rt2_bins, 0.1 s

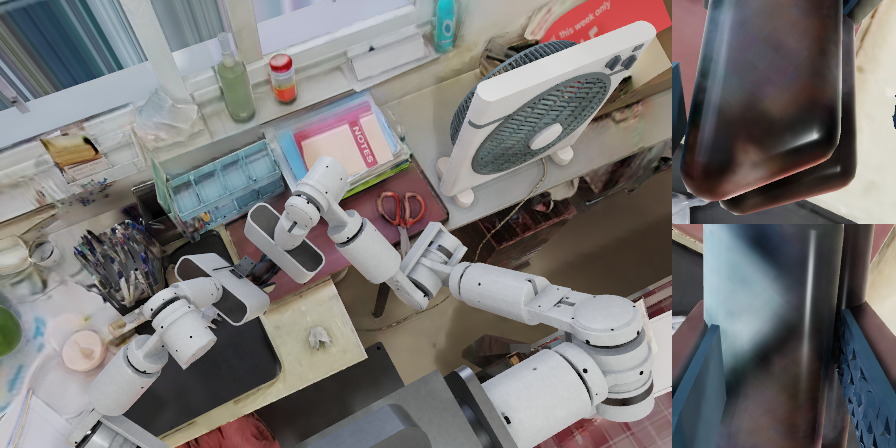R 445 -50 172, 18 21 -96, -89 -38 -24, 28. L 429 -12 175, 22 -46 -86, -91 -42 0, 58. Camera 62 -8 1217, 35 -18 -92, -45 -89 0

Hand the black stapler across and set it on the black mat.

0 128 128 128 128 128 128 208 128 128 128 128 128 127 122
